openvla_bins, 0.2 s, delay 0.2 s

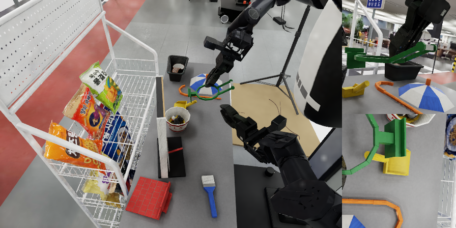R 172 -138 1017, -42 60 68, 5 -73 68, 6. L 211 -19 879, -46 -55 70, 24 68 69, 30. Camera 763, -1 -70 -71

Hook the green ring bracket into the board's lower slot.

127 132 123 128 128 128 0 127 128 127 128 127 128 81
